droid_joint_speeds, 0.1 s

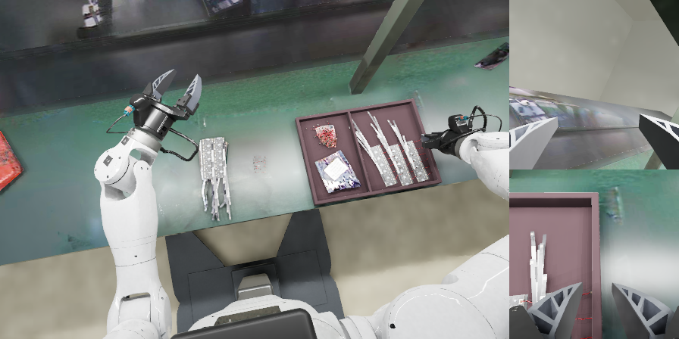R joints -20 -18 -43 -50 102 3 25, 388 -621 46, 53 0 -85, -1 -100 0, 31. L joints 83 -85 -89 -95 -28 22 -30, 566 70 310, 79 -61 5, -58 -71 40, 90. Camera 145 -25 958, 25 -4 -97, -18 -98 0

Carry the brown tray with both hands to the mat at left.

[0.00, 0.00, 0.00, 0.00, 0.00, 0.00, 0.00, 0.65, -0.41, -0.24, 0.96, 0.39, -0.78, -0.36, 0.92, 0.00]
